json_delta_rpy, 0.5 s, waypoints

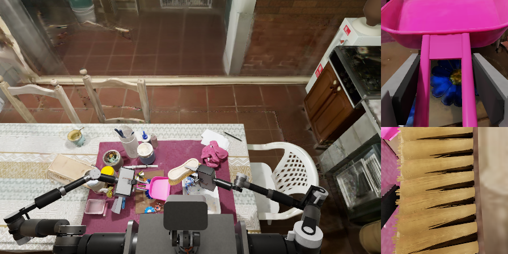R 422 2 154, 44 86 -25, 25 15 96, 68. L 361 253 72, -1 -85 -52, -100 4 -4, 32. Camera -85 -9 1349, 56 0 -83, 0 -100 0

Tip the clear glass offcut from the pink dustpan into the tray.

{"right": {"position": {"x": -6.5, "y": 19.4, "z": -3.2}, "rotation": {"roll": -3.2, "pitch": -3.0, "yaw": 5.9}, "grip": 0.69}, "left": {"position": {"x": -23.5, "y": 20.0, "z": -1.5}, "rotation": {"roll": -0.1, "pitch": -0.2, "yaw": -2.9}, "grip": 0.27}}
